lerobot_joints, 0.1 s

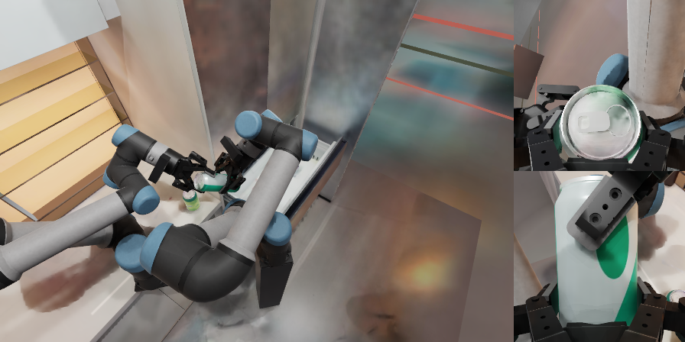R joints -219 -135 118 -29 -68 200, 136 -67 672, -26 70 -66, 93 35 1, 60. L joints -237 -129 137 -139 -138 101, 120 -32 713, -39 -77 -50, -24 61 -75, 62. Camera -386 -110 1381, 61 -11 -78, -18 -98 0
{"right_j1.pos": -219.3, "right_j2.pos": -134.6, "right_j3.pos": 118.0, "right_j4.pos": -29.1, "right_j5.pos": -67.8, "right_j6.pos": 200.4, "right_grip.pos": 71, "left_j1.pos": -237.5, "left_j2.pos": -129.4, "left_j3.pos": 136.9, "left_j4.pos": -138.7, "left_j5.pos": -138.4, "left_j6.pos": 100.8, "left_grip.pos": 72}

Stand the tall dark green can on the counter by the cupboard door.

{"right_j1.pos": -219.3, "right_j2.pos": -134.6, "right_j3.pos": 118.0, "right_j4.pos": -29.1, "right_j5.pos": -67.8, "right_j6.pos": 200.4, "right_grip.pos": 23, "left_j1.pos": -237.5, "left_j2.pos": -129.4, "left_j3.pos": 136.9, "left_j4.pos": -138.7, "left_j5.pos": -138.4, "left_j6.pos": 100.7, "left_grip.pos": 68}
